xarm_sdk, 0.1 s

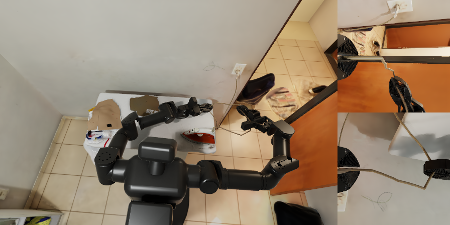R 519 -507 184, 78 43 -45, 44 13 89, 6. L 526 -321 150, 34 -92 -20, -94 -34 0, 6. Camera -159 -45 1221, 50 1 -87, 7 -100 2
right.set_servo_cartesian([518.5, -506.7, 184.4, 117.0, -5.3, 116.2])
right.set_gripper_position(48)
left.set_servo_cartesian([526.5, -321.5, 150.5, 179.2, -78.7, -69.1])
left.set_gripper_position(45)

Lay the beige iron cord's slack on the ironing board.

right.set_servo_cartesian([512.7, -520.6, 172.5, 118.9, -4.0, 115.6])
right.set_gripper_position(0)
left.set_servo_cartesian([526.5, -321.5, 150.5, 179.2, -78.8, -69.0])
left.set_gripper_position(0)
